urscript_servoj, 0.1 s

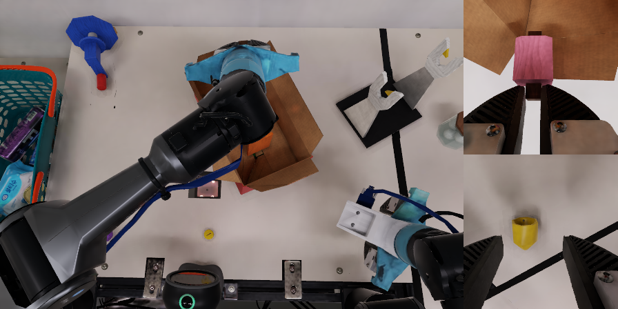R joints 6 50 -31 -8 65 -57, 146 -299 84, 20 -10 -97, 89 -39 22, 58. L joints -54 117 -113 41 63 113, 433 -43 220, 75 -1 -66, -5 100 -8, 14. Camera 110 -32 700, 27 1 -96, 1 -100 -1
servoj([0.0981, 0.8760, -0.5469, -0.1354, 1.1399, -0.9869]) # right
rq_move(97) # right
servoj([-0.9342, 2.0402, -1.9680, 0.7118, 1.1022, 1.9716]) # left
rq_move(217) # left

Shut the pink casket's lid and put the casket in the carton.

servoj([-0.9404, 2.0849, -1.8959, 0.7309, 1.0569, 1.8902]) # left
rq_move(255) # left
